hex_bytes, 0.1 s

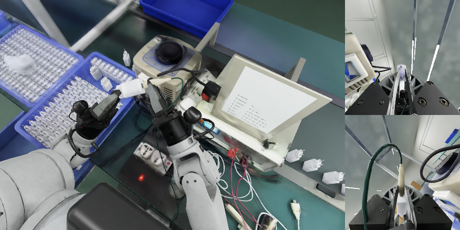R -56 389 271, -46 -38 80, 28 79 54, 14. L -146 426 264, 69 -56 46, -28 -79 -55, 14. Camera 763, 0 91 42, 100 0 0

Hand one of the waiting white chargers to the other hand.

7EC7FC807800800800FFF800800800800800800FFF
